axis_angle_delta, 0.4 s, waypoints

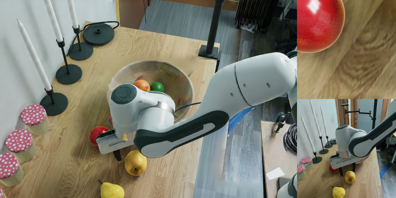R 603 4 51, -2 0 -100, -86 -50 1, 79. Camera 455 521 1087, 10 -59 -80, -99 -16 0

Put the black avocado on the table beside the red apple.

position: 0.1 -1.7 8.1; rotation: -0.01 -0.04 -1.00 12.2; gripper: 8.0
